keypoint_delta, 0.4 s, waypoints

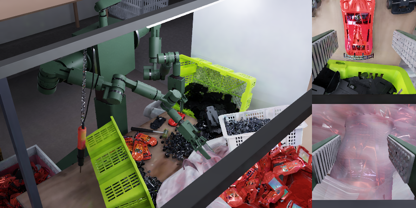R 277 1219 1318, 66 54 -52, -42 -31 -85, 58. L 120 1203 1716, 2 100 1, -83 1 56, 70. Camera 1292, 0 56 83, 100 0 0

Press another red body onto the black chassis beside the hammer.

R500501500500491493509498509 L499500501498500500506499496
